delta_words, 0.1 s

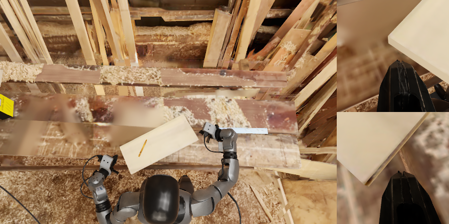R 184 1073 261, -68 68 26, 37 2 93, 0. L -263 1068 128, 36 55 75, 90 -1 -43, 0. Camera 1100, 1 94 33, 100 -1 0

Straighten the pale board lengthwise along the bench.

R left 5 up 6 away 6 tipaway 1 ccw 1 L right 0 tipaway 0
